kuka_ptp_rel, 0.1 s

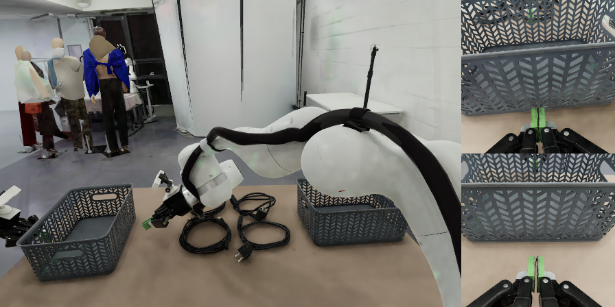R joints 21 44 26 -87 66 144 -108, 537 215 56, -9 86 -50, 100 10 -2, 0. L joints 14 26 25 -113 -58 87 149, 500 521 41, 10 -88 -47, -99 -12 0, 0. Camera -151 -78 554, 93 2 -36, 1 -100 -3

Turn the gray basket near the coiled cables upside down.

R: PTP_REL {A1 0.06, A2 1.15, A3 0.37, A4 0.87, A5 0.22, A6 -0.18, A7 -1.10}
R: GRIP(0.1)
L: PTP_REL {A1 0.03, A2 -0.01, A3 -0.01, A4 0.07, A5 0.01, A6 -0.03, A7 -0.04}
